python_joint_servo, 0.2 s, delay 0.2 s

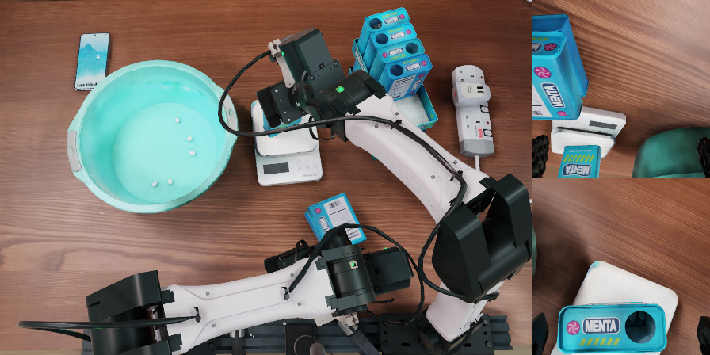R joints 33 108 89 -34 2 3, 424 12 163, 51 28 -81, 47 -88 -1, 88. L joints -77 97 74 -71 -24 80, 132 -7 137, 38 16 -91, -39 92 0, 88. Camera 25 43 903, 30 1 -95, -1 -100 -2
right.servo_j([0.579, 1.893, 1.554, -0.598, 0.040, 0.061])
right.gripper.move(0.088)
left.servo_j([-1.351, 1.700, 1.288, -1.248, -0.418, 1.394])
left.gripper.move(0.088)

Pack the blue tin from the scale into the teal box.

right.servo_j([0.593, 1.908, 1.548, -0.596, 0.035, 0.058])
left.servo_j([-1.356, 1.686, 1.281, -1.250, -0.429, 1.401])
